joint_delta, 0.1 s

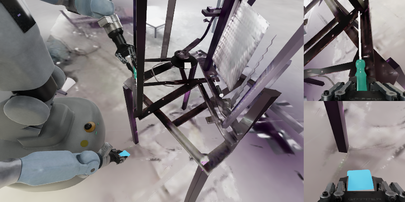R joints -59 64 -16 61 14 -5 -10, 321 -115 108, 41 44 -80, 71 -70 -2, 45. L joints 26 -34 14 -125 1 40 48, 425 64 587, 40 -51 -76, -89 -1 -46, 18. Camera 461 -521 1026, 5 67 -74, 100 -7 0

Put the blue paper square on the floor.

R505519495472494496509489 L510494488500511500509482
